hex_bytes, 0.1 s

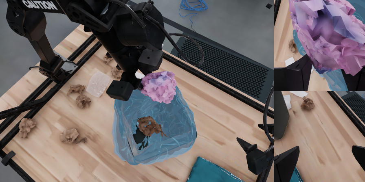R 323 516 94, -32 74 60, 88 0 47, 79. L 18 415 210, 43 88 -21, -42 -1 -91, 36. Camera 710, -1 91 41, 100 1 0

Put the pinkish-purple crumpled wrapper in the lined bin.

8008008008008008000118378B088A7D882C86095B
